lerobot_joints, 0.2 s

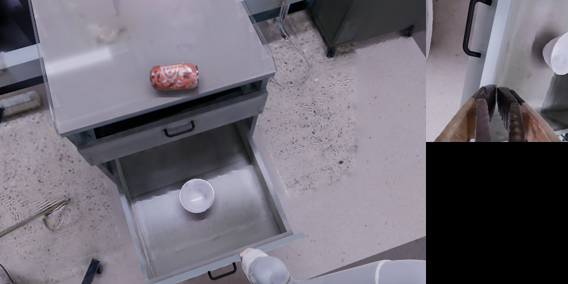R joints -41 19 81 146 -75 29 2, 268 -112 -311, 36 9 -93, 91 17 37, 0. Camera 244 3 829, 34 -14 -93, -38 -93 0
{"j1.pos": -41.3, "j2.pos": 19.4, "j3.pos": 81.0, "j4.pos": 146.1, "j5.pos": -74.7, "j6.pos": 29.0, "j7.pos": 1.9, "grip.pos": 0}

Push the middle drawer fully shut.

{"j1.pos": -46.0, "j2.pos": 18.5, "j3.pos": 86.1, "j4.pos": 151.0, "j5.pos": -73.6, "j6.pos": 29.4, "j7.pos": 4.7, "grip.pos": 0}
